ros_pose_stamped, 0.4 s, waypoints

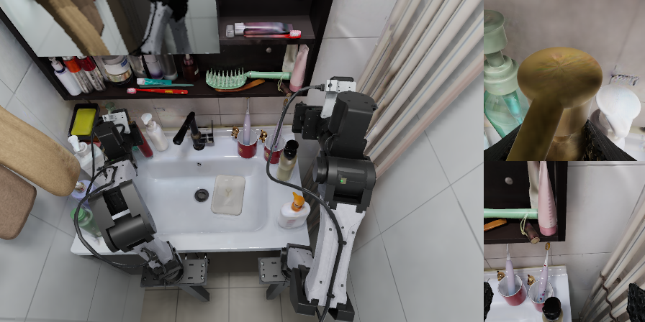R 265 -222 483, 93 -8 -37, -9 -100 0, 94. L 456 353 208, 94 12 -33, 14 -99 4, 32. Camera -160 -32 946, 53 -1 -85, -2 -100 -1
right_pose: {position: {x: 0.2648, y: -0.2216, z: 0.4827}, orientation: {x: 0.827, y: -0.038, z: 0.561, w: 0.025}}
right_gripper: {position: 0.0940}
left_pose: {position: {x: 0.4560, y: 0.3528, z: 0.2076}, orientation: {x: -0.812, y: -0.069, z: -0.580, w: 0.026}}
left_gripper: {position: 0.0325}

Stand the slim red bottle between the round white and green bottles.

right_pose: {position: {x: 0.2649, y: -0.2215, z: 0.4828}, orientation: {x: 0.826, y: -0.037, z: 0.561, w: 0.024}}
left_pose: {position: {x: 0.4713, y: 0.3633, z: 0.2057}, orientation: {x: -0.801, y: -0.090, z: -0.589, w: 0.052}}
left_gripper: {position: 0.0224}
